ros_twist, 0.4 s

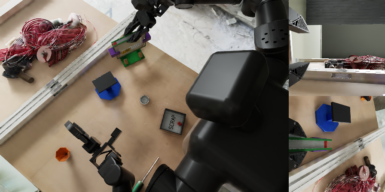R 522 -175 174, 32 66 -68, 91 -41 2, 28. L 458 308 147, 100 -4 3, 3 1 -100, 62. Camera 137 185 964, 17 -22 -96, -79 -62 0

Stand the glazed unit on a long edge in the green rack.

right_twist: {linear: {x: 0.000, y: -0.002, z: -0.001}, angular: {x: 0.00, y: 0.01, z: 0.00}}
right_gripper: {position: 0.000}
left_twist: {linear: {x: 0.000, y: 0.000, z: 0.000}, angular: {x: 0.00, y: 0.00, z: 0.00}}
left_gripper: {position: 0.064}
